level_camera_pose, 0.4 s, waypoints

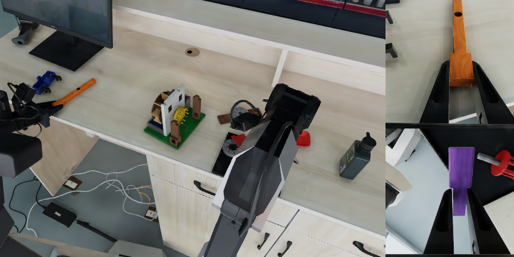R 164 616 382, -11 98 14, 83 1 56, 13. L -430 693 655, 59 27 76, 79 0 -61, 22. Camera 704, 1 78 63, 100 -2 0
R541654345489598514583501556013 L392673414559527576579500439022

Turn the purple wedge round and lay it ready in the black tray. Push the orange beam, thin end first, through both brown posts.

R540652343491598516597513478000 L392673414559527576579500439010
